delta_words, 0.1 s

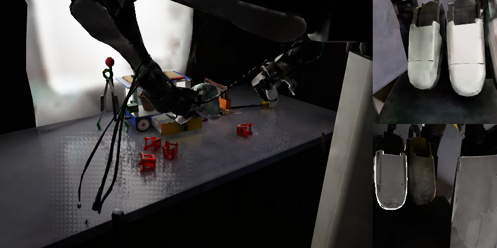R 333 395 1161, -9 100 -2, 26 0 -96, 14, tips 41 90 66, 42 49 71, 27 74 5, 41 73 -7, 56 69 -19. L 5 336 861, -18 91 36, 89 0 46, 27, tips 34 -100 73, 36 -47 76, 19 -74 13, 33 -75 -3, 47 -74 -14. Camera 412, 0 38 92, 100 0 0

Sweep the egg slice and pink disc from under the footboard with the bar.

R left 36 down 2 away 5 ccw 4 close 14t500500500 L right 0 open 6t500501500i500499500
